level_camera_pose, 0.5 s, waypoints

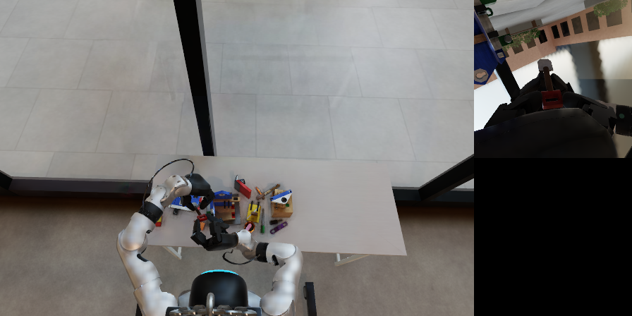R -97 899 237, -57 -7 82, -77 -31 -56, 26, tips -20 71 129, -21 102 123, -51 43 53. L -117 912 279, -8 84 -53, 88 31 37, 17, tips 19 69 125, 14 87 123, 47 33 51. Camera 1110, 1 89 45, 100 -2 0
R476725309443493582423469444026t500500500i500500500m500500500 L471728320492584447588531537017t500500500i500500500m500500500

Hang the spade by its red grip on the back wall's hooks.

R476725309443494582423469444000 L471723323493585447588530537023i500499500
